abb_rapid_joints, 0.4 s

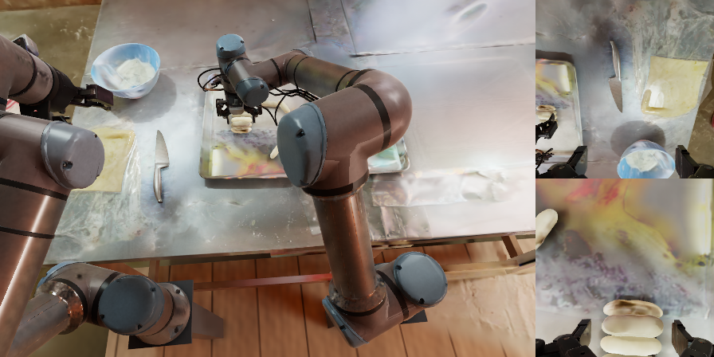R joints 111 -55 85 -120 -90 25, 588 66 48, 0 0 -100, 4 100 0, 82. L joints 72 -126 113 -102 -81 -14, 373 371 405, 46 2 -89, 1 100 3, 87. Camera -108 19 927, 47 -3 -88, -8 -100 -1
T_ROB_R: MoveAbsJ [111.4,-54.6,84.8,-119.7,-89.6,24.7], vmax, fine, tool0;
T_ROB_R: g_MoveTo 81.9;
T_ROB_L: MoveAbsJ [71.7,-125.8,112.7,-101.8,-80.7,-14.4], vmax, fine, tool0;
T_ROB_L: g_MoveTo 87.4;

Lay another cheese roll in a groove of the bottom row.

T_ROB_R: MoveAbsJ [100.8,-57.0,83.7,-116.2,-89.5,38.0], vmax, fine, tool0;
T_ROB_R: g_MoveTo 82.3;
T_ROB_L: g_MoveTo 87.5;
